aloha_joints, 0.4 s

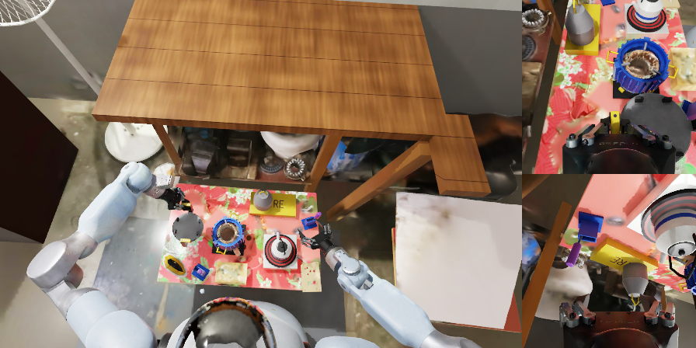R joints -60 19 -12 114 -128 6 -8, 445 -217 198, 72 41 -56, -54 84 -8, 80. L joints 7 -37 35 -72 -12 8 71, 493 261 166, -3 -46 -89, -100 0 3, 17. Camera 75 -31 1362, 45 1 -89, 6 -100 2
[0.116, -0.642, 0.619, -1.248, -0.208, 0.146, 1.245, 0.16, -1.047, 0.326, -0.214, 1.983, -2.239, 0.105, -0.143, 0.78]

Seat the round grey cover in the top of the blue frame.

[-0.337, -0.430, 1.185, -1.779, -0.883, 0.745, 0.540, 0.00, -0.882, 0.380, -0.314, 2.126, -2.459, 0.457, 0.111, 1.00]
